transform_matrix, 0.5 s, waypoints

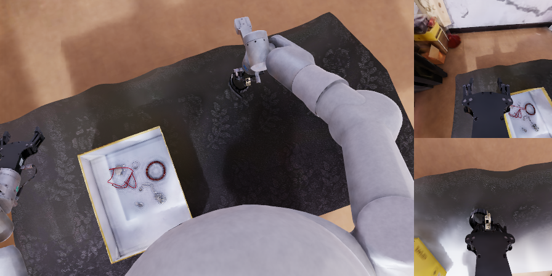R 484 -252 50, 10 -2 -99, -12 -99 1, 12. L 456 365 265, 78 -15 -60, -17 -99 2, 69. Camera 142 -6 1194, 17 -6 -98, -32 -95 0
right matrix: 0.988 -0.119 0.098 0.484 -0.118 -0.993 -0.020 -0.252 0.100 0.008 -0.995 0.050; gripper: 0.012
left matrix: 0.597 -0.170 0.784 0.456 -0.085 -0.985 -0.149 0.365 0.798 0.023 -0.602 0.265; gripper: 0.069

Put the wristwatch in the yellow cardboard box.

right matrix: 0.987 0.121 0.109 0.427 0.120 -0.993 0.022 -0.178 0.111 -0.008 -0.994 0.122; gripper: 0.000
